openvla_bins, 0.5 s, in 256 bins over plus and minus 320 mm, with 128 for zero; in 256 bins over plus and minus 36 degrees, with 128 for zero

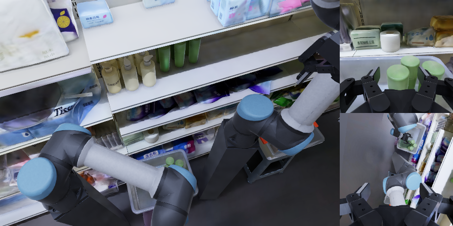R 270 -27 410, -1 43 90, -58 -74 34, 85. L -8 377 1406, -24 -62 75, 97 -22 13, 66. Camera 939, 0 -52 -85

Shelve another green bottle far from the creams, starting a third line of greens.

128 128 128 128 128 128 255 127 129 137 128 128 128 198
